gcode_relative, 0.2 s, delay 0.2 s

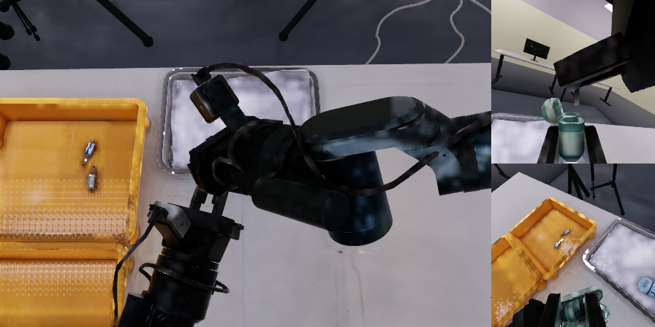R 382 44 310, 42 61 -68, 67 -71 -22, 23. L 352 38 254, 94 -29 16, -33 -88 34, 22. Camera 131 -6 860, 39 -1 -92, -1 -100 0

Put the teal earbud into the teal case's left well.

T1 G91 G1 X-1.7 Y-1.0 Z-2.9 A0.0 B0.0 C0.0 S16.2
T2 G91 G1 X0.0 Y0.0 Z0.0 A0.0 B0.0 C0.0 S0.0
